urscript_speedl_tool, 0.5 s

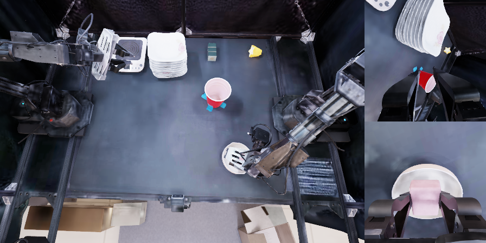R 200 765 132, -4 97 24, -92 -13 37, 35. L -182 574 440, 56 68 47, 47 -73 50, 19. Camera 805, -1 94 35, 100 1 0

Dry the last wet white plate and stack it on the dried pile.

speedl(in_tool([0.004, -0.004, 0.020, 0.00, 0.00, 0.00]), a=5) # right
rq_move(255) # right
speedl(in_tool([0.000, 0.000, 0.000, 0.00, 0.00, 0.00]), a=5) # left
rq_move(176) # left
